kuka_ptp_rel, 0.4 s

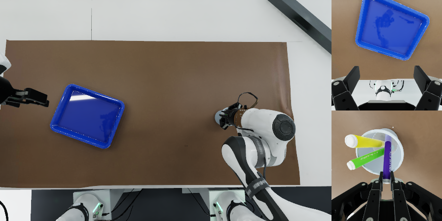R joints -4 -11 12 -142 10 144 128, 500 -317 119, 18 8 -98, -80 59 -10, 17. L joints -3 -1 -3 -88 -1 81 -3, 516 382 364, -14 -1 -99, 0 -100 1, 87. Camera 442 -23 870, 10 -3 -99, -1 -100 3

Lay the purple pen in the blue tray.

R: PTP_REL {A1 0.41, A2 -0.08, A3 -0.32, A4 -0.12, A5 -0.08, A6 0.19, A7 0.18}
R: GRIP(0.0)
